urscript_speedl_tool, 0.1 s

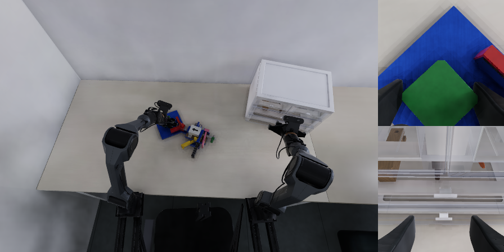R 462 865 453, 21 58 79, 96 1 -26, 53. L -135 954 525, 16 90 40, 92 1 -40, 68. Camera 992, -1 89 46, 100 1 0

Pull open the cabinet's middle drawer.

speedl(in_tool([0.000, 0.000, 0.000, 0.00, 0.00, 0.00]), a=5) # right
rq_move(114) # right
speedl(in_tool([-0.001, -0.017, -0.004, 0.00, 0.00, 0.00]), a=5) # left
rq_move(76) # left
